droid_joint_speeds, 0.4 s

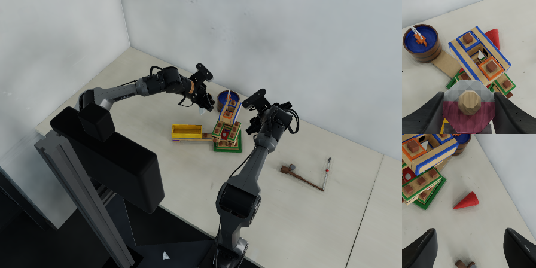R joints 4 84 -85 21 58 -66, 382 -203 319, 57 32 -75, 78 -50 38, 58. L joints -44 99 -100 15 60 -22, 366 13 306, 59 -24 -77, -43 -90 -4, 40. Camera -346 -411 1176, 51 33 -79, 53 -85 -1

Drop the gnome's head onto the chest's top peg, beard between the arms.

[0.19, -0.04, 0.18, -0.28, -0.13, -0.21, 0.42, 0.13, 0.25, -0.37, -0.08, -0.08, 0.09, 1.00]
